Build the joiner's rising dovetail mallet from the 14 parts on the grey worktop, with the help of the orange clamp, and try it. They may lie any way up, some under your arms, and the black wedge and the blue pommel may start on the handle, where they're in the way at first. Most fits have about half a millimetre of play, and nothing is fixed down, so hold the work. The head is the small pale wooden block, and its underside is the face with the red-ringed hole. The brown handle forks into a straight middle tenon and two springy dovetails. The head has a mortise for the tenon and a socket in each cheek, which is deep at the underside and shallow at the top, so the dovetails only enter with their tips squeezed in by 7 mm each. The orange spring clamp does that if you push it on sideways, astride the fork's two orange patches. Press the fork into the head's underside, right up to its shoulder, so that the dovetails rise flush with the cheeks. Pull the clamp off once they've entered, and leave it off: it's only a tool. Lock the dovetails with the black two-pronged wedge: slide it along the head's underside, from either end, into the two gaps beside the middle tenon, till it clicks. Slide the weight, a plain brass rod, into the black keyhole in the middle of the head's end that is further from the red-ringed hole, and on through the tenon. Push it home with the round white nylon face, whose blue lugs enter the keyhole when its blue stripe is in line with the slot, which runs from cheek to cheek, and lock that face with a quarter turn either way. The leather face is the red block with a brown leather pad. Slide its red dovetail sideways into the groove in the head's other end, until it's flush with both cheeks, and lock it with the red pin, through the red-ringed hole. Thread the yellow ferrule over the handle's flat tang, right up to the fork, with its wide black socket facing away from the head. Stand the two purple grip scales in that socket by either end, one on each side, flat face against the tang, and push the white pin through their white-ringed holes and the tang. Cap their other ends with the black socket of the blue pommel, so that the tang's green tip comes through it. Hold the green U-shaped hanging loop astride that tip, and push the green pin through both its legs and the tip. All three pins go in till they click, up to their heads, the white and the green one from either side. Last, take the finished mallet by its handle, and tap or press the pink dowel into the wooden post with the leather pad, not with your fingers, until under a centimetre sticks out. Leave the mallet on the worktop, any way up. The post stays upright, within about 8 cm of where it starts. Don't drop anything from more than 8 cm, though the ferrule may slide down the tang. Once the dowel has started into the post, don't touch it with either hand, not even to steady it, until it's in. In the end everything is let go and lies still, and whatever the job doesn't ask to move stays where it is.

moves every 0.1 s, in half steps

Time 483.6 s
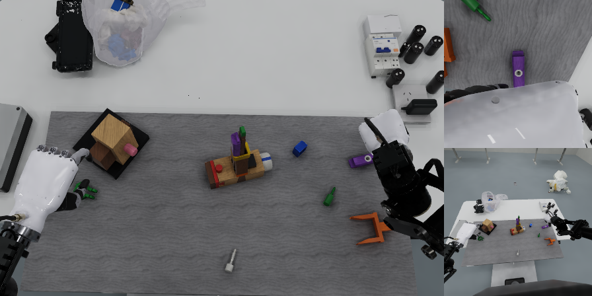C568 R581721336501600501479499598031e600638259 L437694316552576540519444581033e382645222

Le503508494
L502504498
hold
hold
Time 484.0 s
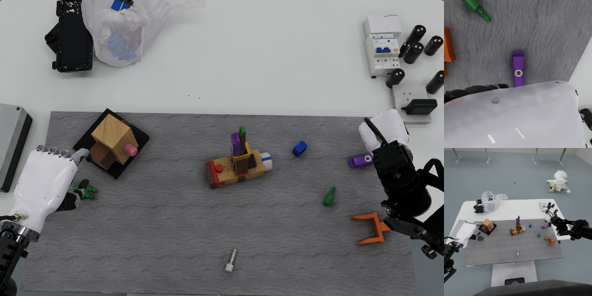C568 R581721336501600501479499598031e600638259 L437694316551576540520444581033e382646221

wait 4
R500520500
R500538500
R496542498
R496528498
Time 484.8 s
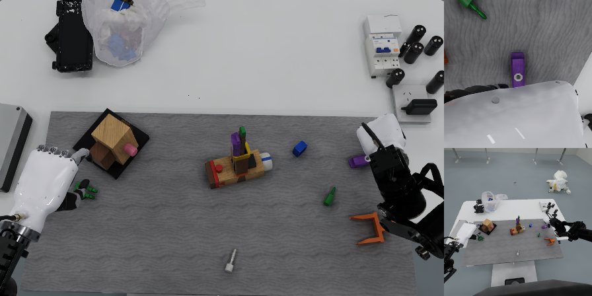C568 R581727337501600501479499598031e598641260 L437694316552576540520444581033e382646221

R496522498
R496522500
R498522498
R498518498
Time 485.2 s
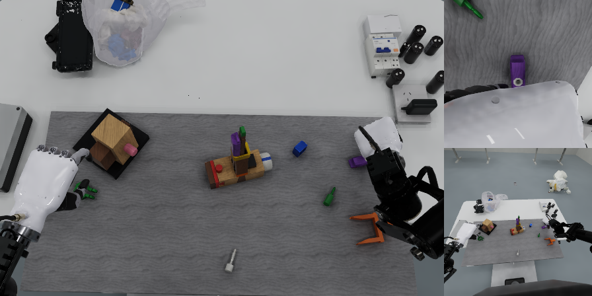C568 R581730337501600501479499598031e597643260 L437694316552576540520444581033e382646221

R498518498
R496512498
R496512498
R498514500
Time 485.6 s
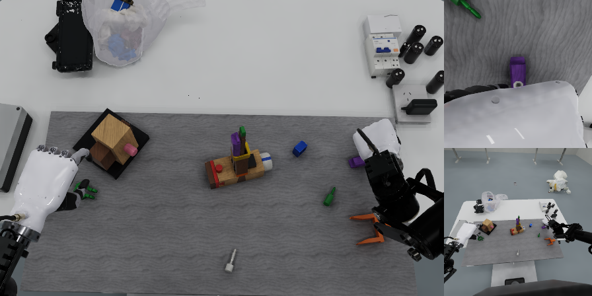C568 R581733337501600501479499598031e596645260 L437694316551576540520444581033e382646221

R498512500
R498506500500500500468
R496502500502500500468
R496502498500500500482
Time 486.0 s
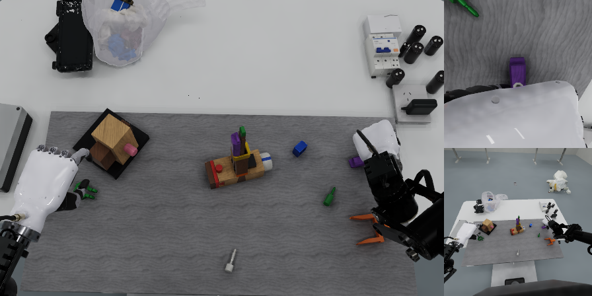C568 R582734337501600502479499598022e595646260 L437694316551576540520444581033e382646221

R496502498500500502482
R496502498500500502482
hold
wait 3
R500472500
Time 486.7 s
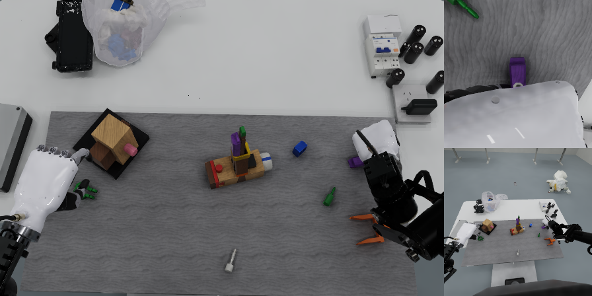C568 R581733336500600501479499598022e596645260 L437694316551576540520444581033e382646221

R500442500
R482422506499500514490
R460424506495500529490
R452436504493500535490
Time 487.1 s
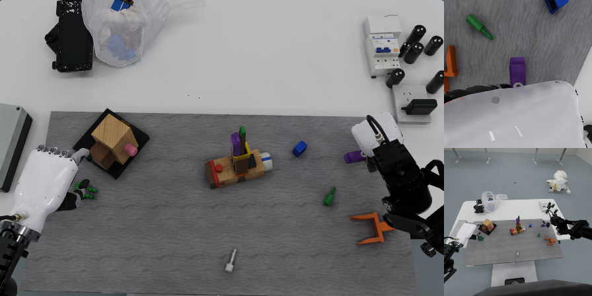C568 R574721335486599497479500598022e600638258 L437694316551576540520444581033e382646221

R452446506493500537490
R452456502493500537490
R452456504493502535490
R454458502493502535490
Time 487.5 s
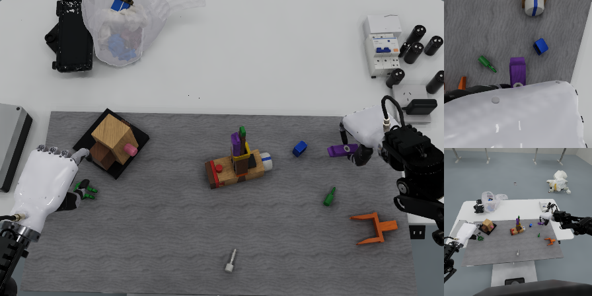C568 R562713334459591490478501598022e602635257 L437694316551576540520444581033e382646221

R452458504493502537490
R454460502493502537490
R452462500493500535490
R454464500493500535490
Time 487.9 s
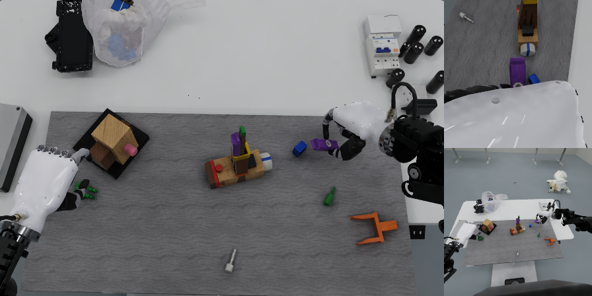C568 R551705334436575485478501598022e603635256 L437694316551576540520444581033e382646221

R452464502491500537490
R450466501491500537490
R448466499493500535490
R448466499491500535490
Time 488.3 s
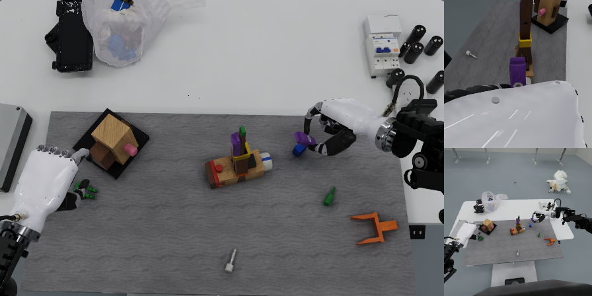C568 R539698333418554481478501597022e602638257 L437694316551576540520444581033e382646221

R448466499491500537490
R448468499491500537490
R447470497491500537490e485512509
R445472497491500537490e483514512
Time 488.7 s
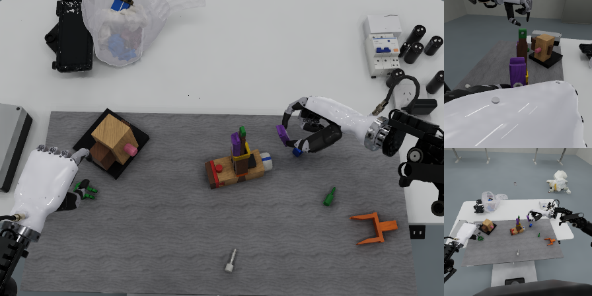C568 R527691332406528478477501597022e599641258 L437694316551576540520444581033e382646221

R450476499493500533490
R470488499496500518490
R474492500498500516490
R470490501496500520490
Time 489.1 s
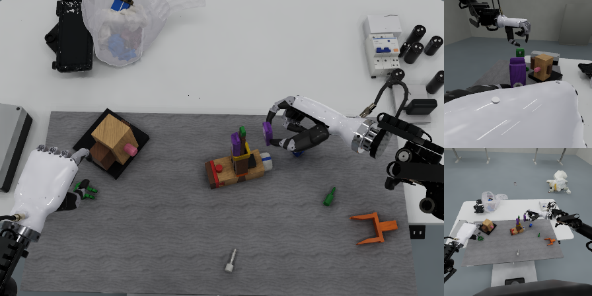C568 R520688332403511477477501597022e597645260 L437694316551576540520444581033e382646221

R468494499496500518490
R476496500497500514490
R484504499499500508490
R490510501
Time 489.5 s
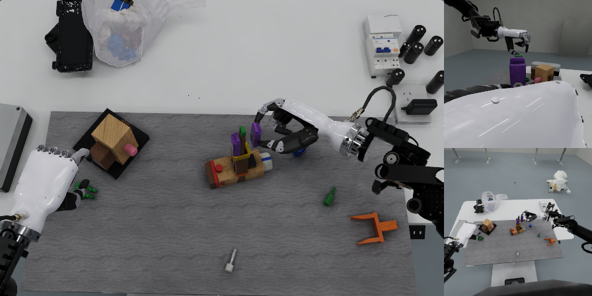C568 R515688331403502476476501597021e594648260 L437694316551576540520444581033e382646221

R492510501
R494512501500502502490
R494512501
R494514501
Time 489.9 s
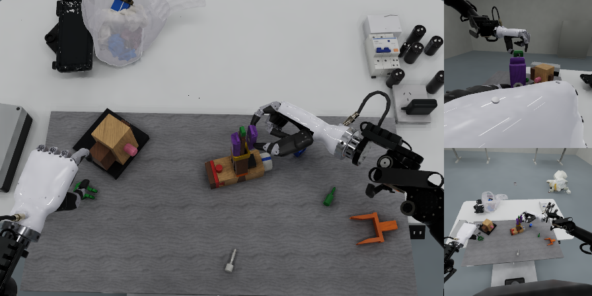C568 R513690331403500477477501597021e593650261 L437694316551576540520444581033e382646221

R496508502
R500504502
hold
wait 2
R496506500498498498490
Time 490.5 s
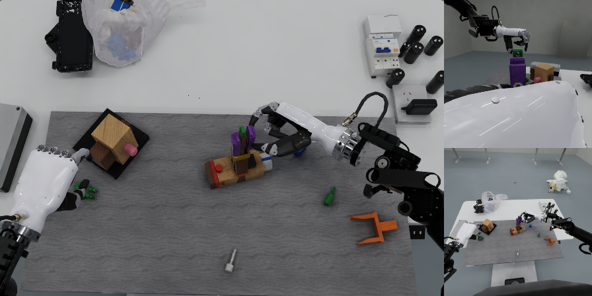C568 R513691331403500477477501597021e592651261 L437694316551576540520444581033e382646221

R490510499498496498490
R488508497
R494510499
R500512500
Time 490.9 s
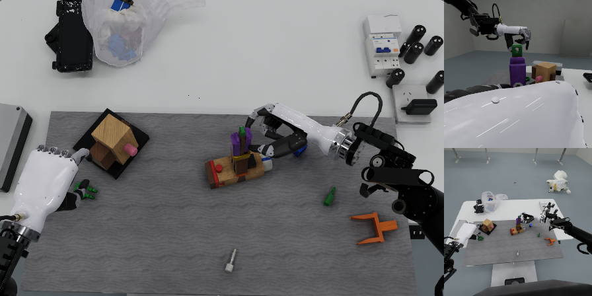C568 R511693331403500475475502597021e590651262 L437694316551576540520444581033e382646221

R500516500
R500516500
R500510500
hold
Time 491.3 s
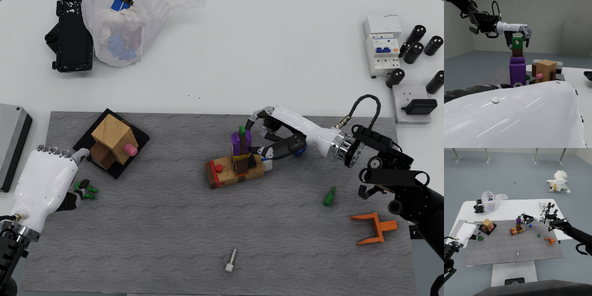C568 R511695331403500475475502597021e589653262 L437694316551576540520444581033e382646221

hold
hold
R500502500500498498521
R500502500500498498521
R500502500500500498517
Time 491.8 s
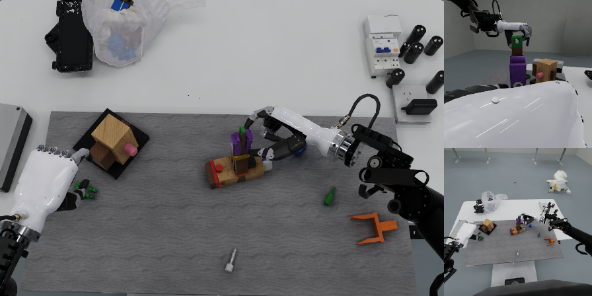C568 R511695331403501475475502597032e589652262 L437694316551576540520444581033e382646221

hold
hold
hold
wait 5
R518480504
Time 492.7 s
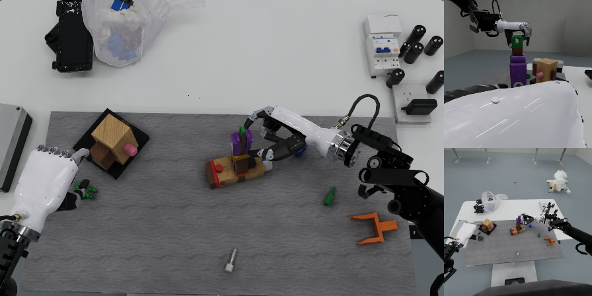C568 R512695330403501475475502597033e590652262 L437694316551576540520444581033e382646221

R535462509
R543466514503500494529
R539480512505500487529
R527514508506500477515
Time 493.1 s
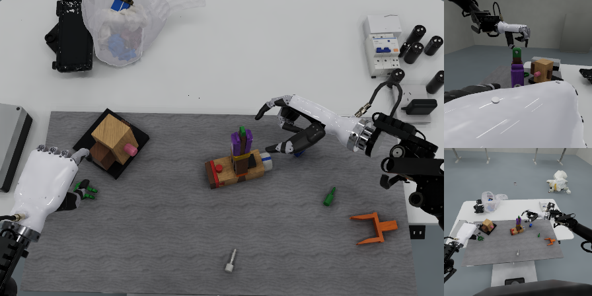C568 R520690333403508475475501597058e593647262 L437694316551576540520444581033e382646221

R516542502507500469500
R508556499509500465500
R506556499509500467500
R502558498509498467500
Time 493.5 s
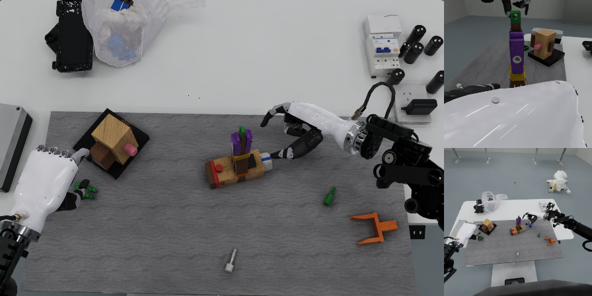C568 R523701334408533477476501597058e593645262 L437694316551576540520444581033e382646221

R500560498509498467500
R494534497504498482500
R496530496504500484500
R498538498506500479500
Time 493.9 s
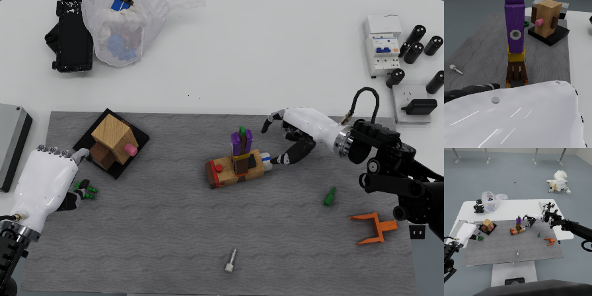C568 R523710334415549480477501597058e592645263 L437694316551576540520444581033e382646221

R495538494504498482500
R496522496503498490500
R496518496503498490500
R496520498503498490500
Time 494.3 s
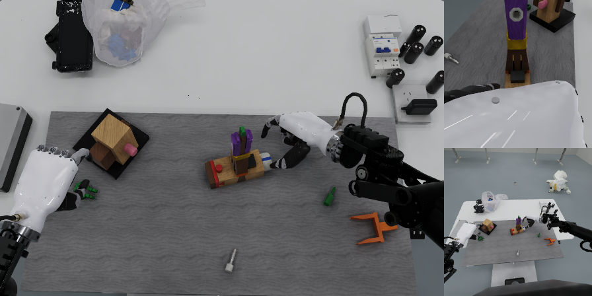C568 R523715334420557481477501597058e590646264 L437694316551576540520444581033e382646221

R494518497503498490500
R498516498503500492500
R498514496503500492500
R498518496501500492500
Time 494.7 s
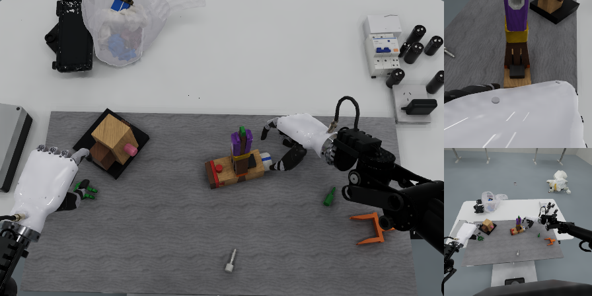C568 R524718334424562482477500597058e589646264 L437694316551576540520444581033e382646221

R496518496501498492500
R496512498501498494500
R498504498
hold
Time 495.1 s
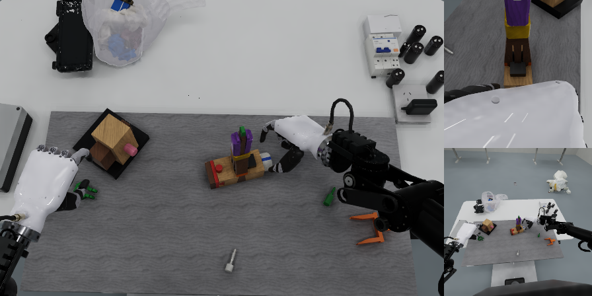C568 R523719334426565482477500597059e589646265 L437694316551576540520444581034e382646221

hold
hold
hold
R498502500
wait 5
R494514499
R488526497
R487530493
R489524495
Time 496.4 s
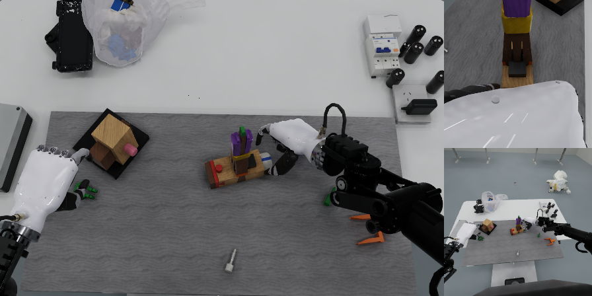C568 R521724333426565482476500597059e586649265 L437694316551576540520444581034e382646221

R492520497
R491516495
R494516497
R494516497
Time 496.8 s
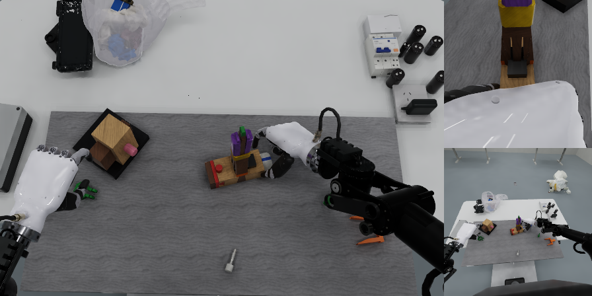C568 R520727333426565482477500597059e584651266 L437694316551576540520444581034e382646221

R494516497
R496512496
R498506498500500502460
R500502498500500502460
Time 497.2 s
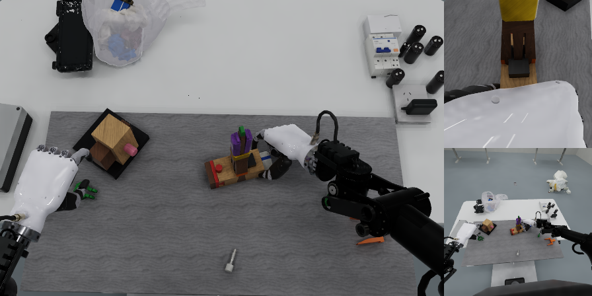C568 R519729333426565482476500597050e583652266 L437694316551576540520444581034e382646221

R500502498500500500460
R500502500500500500460
R500500500500500500460
R500500498
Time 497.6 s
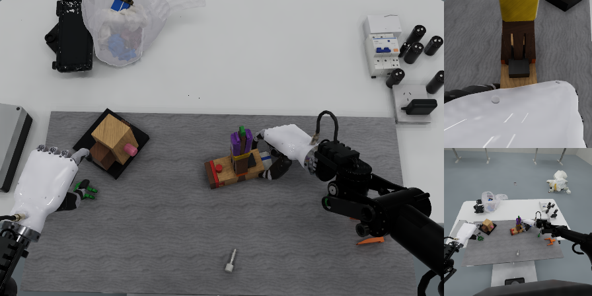C568 R519729333426565482476500597050e583652265 L437694316551576540520444581034e382646221

R500502500
R500502500
hold
R495494492500506500490
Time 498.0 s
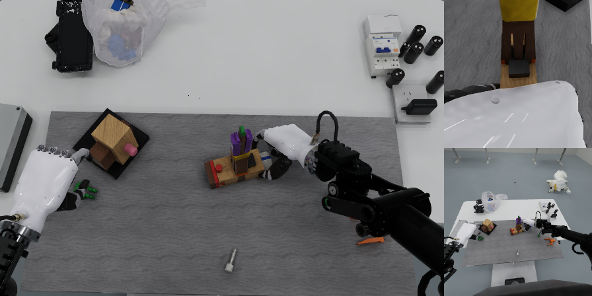C568 R519729333426565483477499597050e583652265 L437694316551576540520444581034e382646221

R491488485500510500490
R479492472498518500490
R473492472500522502490
R476494476500516504490
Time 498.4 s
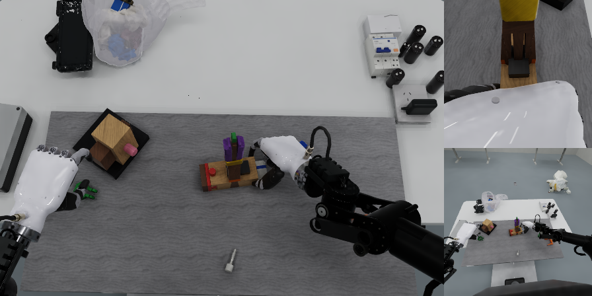C568 R516728327425565492490500599050e586653264 L437694316551576540520444581034e382646221

R480494482500512502490
R485494485500514502490
R482496484500512502490
R483496486500508502490
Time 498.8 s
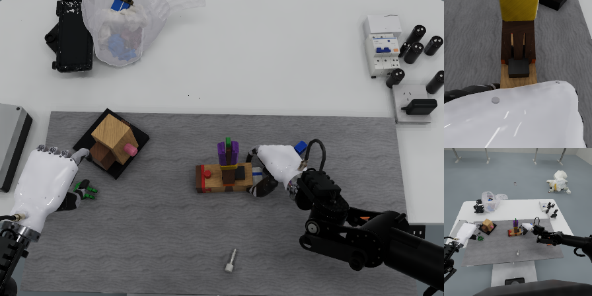C568 R513728324424565499499500600050e586655263 L437694316551576540520444581034e382646221

R483494488502506502490
R487494493502506502490
R489502493
R491508495500502502490e491494509
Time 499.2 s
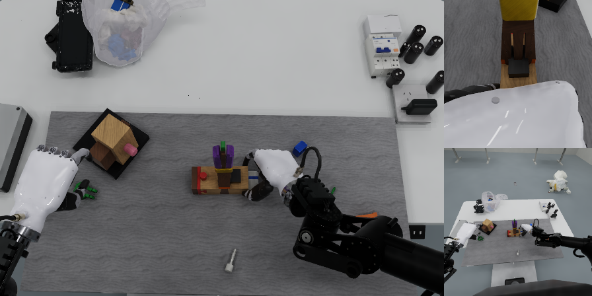C568 R512728323424565503503499600050e585655263 L437694316551576540520444581034e382646221

R494506497e491490511
R496502498
hold
hold
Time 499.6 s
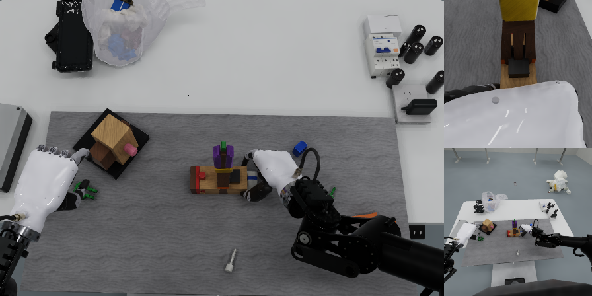C568 R511729323423564503503499600050e584654264 L437694316551576540520444581034e382646221

hold
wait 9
R500502498500500500519
R498502498500500500519
R498502496500500498516
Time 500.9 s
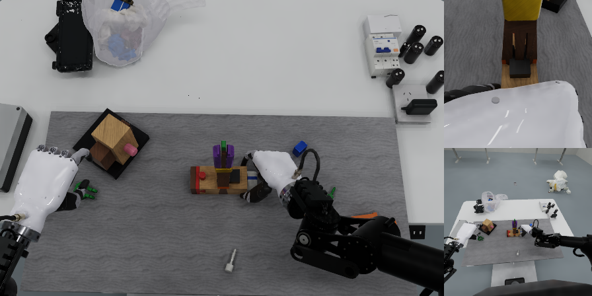C568 R511729322424565503503499600057e584654264 L437694316551576540520444581034e382646221

R500500498500500498505
hold
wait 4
R516482501
R532462501
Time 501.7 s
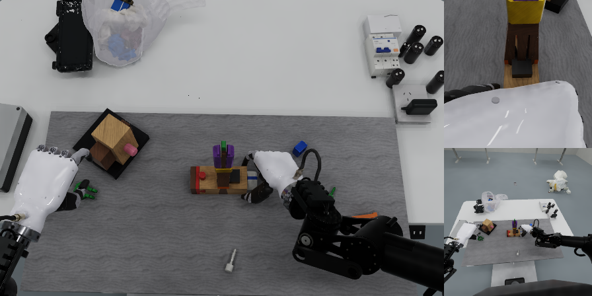C568 R513727322424565503503499600059e586653264 L437694316551576540520444581034e382646221

R542452502
R542448502
R520470504
R499490506e493478513
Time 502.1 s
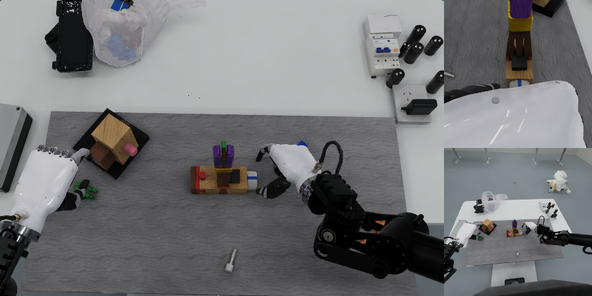C568 R519719322424565503503499600059e592647262 L437694316551576540520444581034e382646221

R484502501e484484518
R484500503
R486502501
R492502503
